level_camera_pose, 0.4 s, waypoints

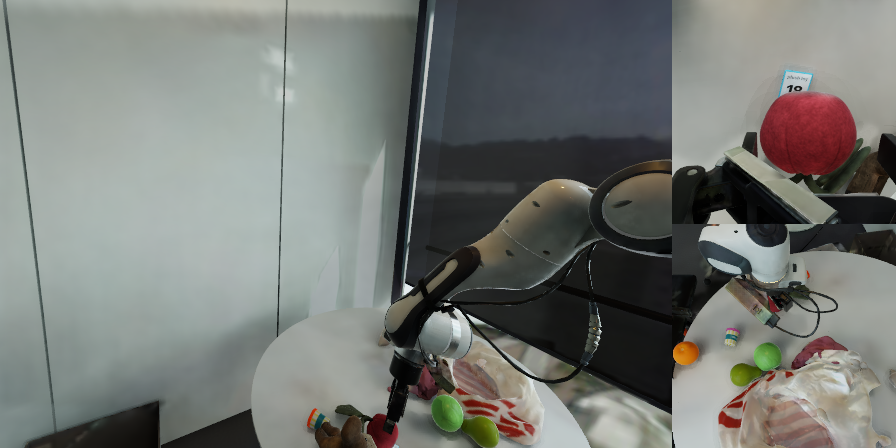R 170 566 586, -25 96 -15, -30 -22 -93, 89. Camera 639, 1 14 99, 100 -7 0
R542642396475596485470478407089

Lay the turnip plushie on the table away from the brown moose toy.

R539649396473595487469479407089
